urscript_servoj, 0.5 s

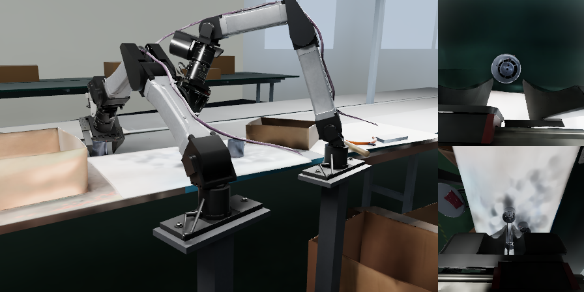R joints 29 109 98 -61 -18 -46, 343 -4 146, 10 42 -90, 98 -21 1, 13. L joints -7 145 117 -15 5 4, 627 143 14, 70 -17 -69, -22 -97 1, 71. Camera -513 713 331, 70 -67 -24, -69 -72 0
servoj([0.5120, 1.8979, 1.7092, -1.0642, -0.3140, -0.7974]) # right
rq_move(217) # right
servoj([-0.1228, 2.5390, 2.0443, -0.2701, 0.0794, 0.0698]) # left
rq_move(47) # left

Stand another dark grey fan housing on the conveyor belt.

servoj([0.5034, 1.8957, 1.6658, -1.0532, -0.3160, -0.8160]) # right
rq_move(218) # right
servoj([-0.1144, 2.3101, 1.9379, -0.3250, 0.0877, 0.0725]) # left
rq_move(45) # left
